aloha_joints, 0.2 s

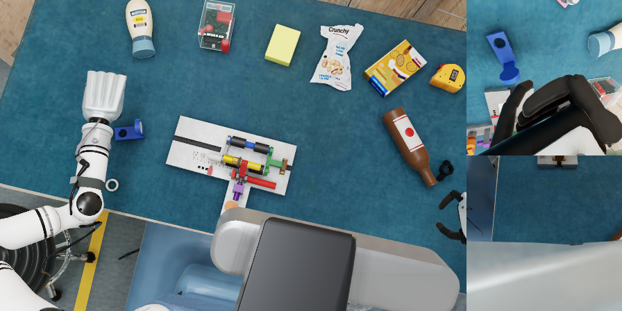R joints 3 -39 25 -105 -86 39 20, 335 -420 191, 4 57 -82, 100 -6 1, 28, tips -31 80 135, -35 122 134, -30 80 72, -46 83 67, -64 89 60. L joints -22 -88 -39 -101 39 62 79, 470 331 137, 29 -24 -93, 96 10 27, 30, tips 34 77 135, 39 123 133, 32 81 71, 49 85 65, 65 90 57. Camera 194 1 1125, 19 4 -98, 20 -98 0
[-0.379, -1.528, -0.688, -1.768, 0.679, 1.077, 1.374, 0.31, 0.034, 0.077, 0.135, 0.039, 0.123, 0.133, 0.032, 0.081, 0.071, 0.049, 0.085, 0.065, 0.065, 0.090, 0.057, 0.059, -0.688, 0.443, -1.833, -1.495, 0.673, 0.349, 0.29, -0.031, 0.080, 0.135, -0.035, 0.122, 0.134, -0.030, 0.080, 0.072, -0.046, 0.083, 0.067, -0.064, 0.089, 0.060]

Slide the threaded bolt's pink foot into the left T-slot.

[-0.474, -1.437, -0.817, -1.617, 0.318, 0.951, 1.355, 0.28, 0.034, 0.077, 0.135, 0.039, 0.123, 0.133, 0.032, 0.081, 0.071, 0.049, 0.085, 0.065, 0.065, 0.090, 0.057, 0.059, -0.688, 0.443, -1.833, -1.495, 0.673, 0.349, 0.32, -0.031, 0.081, 0.134, -0.035, 0.122, 0.134, -0.030, 0.080, 0.072, -0.046, 0.083, 0.067, -0.064, 0.089, 0.060]
